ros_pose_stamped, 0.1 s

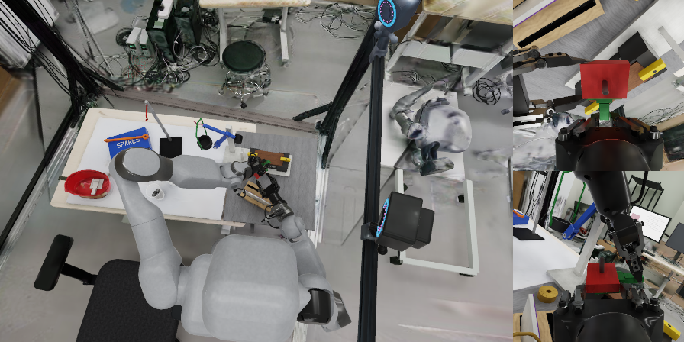R 483 -25 149, 82 52 -23, 57 -72 41, 52. L 540 -53 178, 54 -47 -69, 73 67 11, 16. Camera 62 -32 1294, 36 2 -93, 10 -99 1
right_pose: {position: {x: 0.4834, y: -0.0252, z: 0.1491}, orientation: {x: -0.688, y: -0.374, z: -0.621, w: 0.042}}
right_gripper: {position: 0.0518}
left_pose: {position: {x: 0.5396, y: -0.0532, z: 0.1780}, orientation: {x: 0.390, y: 0.834, z: -0.109, w: 0.375}}
left_gripper: {position: 0.0157}

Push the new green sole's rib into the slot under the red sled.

right_pose: {position: {x: 0.4854, y: -0.0278, z: 0.1492}, orientation: {x: -0.689, y: -0.372, z: -0.621, w: 0.039}}
right_gripper: {position: 0.0105}
left_pose: {position: {x: 0.5320, y: -0.0441, z: 0.1707}, orientation: {x: 0.390, y: 0.836, z: -0.107, w: 0.370}}
left_gripper: {position: 0.0000}
